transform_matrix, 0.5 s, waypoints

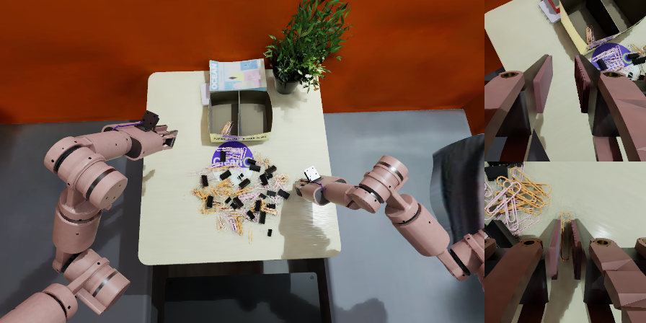R 464 -169 20, 36 17 -92, 41 -91 0, 9. L 545 173 209, 48 -27 -83, -48 -88 1, 20. Camera 207 23 943, 33 -3 -94, -3 -100 2
right matrix: 0.836 0.411 0.364 0.464 0.376 -0.912 0.167 -0.169 0.401 -0.003 -0.916 0.020; gripper: 0.009
left matrix: 0.732 -0.479 0.484 0.545 -0.395 -0.878 -0.272 0.173 0.555 0.008 -0.832 0.209; gripper: 0.020

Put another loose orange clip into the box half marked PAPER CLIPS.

right matrix: 0.835 0.413 0.363 0.477 0.375 -0.911 0.172 -0.162 0.401 -0.007 -0.916 0.073; gripper: 0.007
left matrix: 0.733 -0.478 0.484 0.545 -0.394 -0.878 -0.272 0.173 0.555 0.009 -0.832 0.209; gripper: 0.022
